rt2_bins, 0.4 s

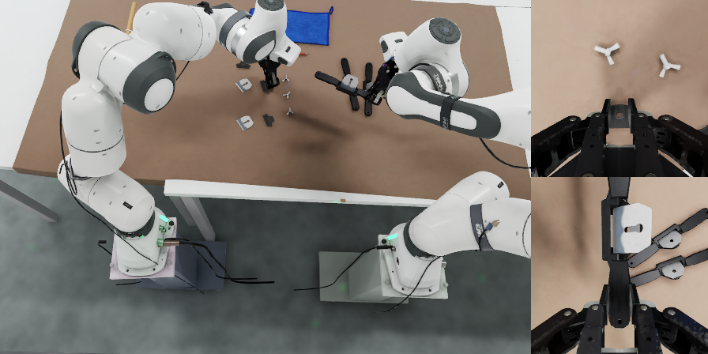R 370 -244 150, 17 20 -96, 92 -38 9, 24. L 483 56 19, 0 -1 -100, -95 -32 0, 23. Camera -299 25 1114, 37 2 -93, 7 -100 1

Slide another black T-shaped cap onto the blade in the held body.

0 128 128 128 128 128 128 255 123 119 195 99 105 169 255
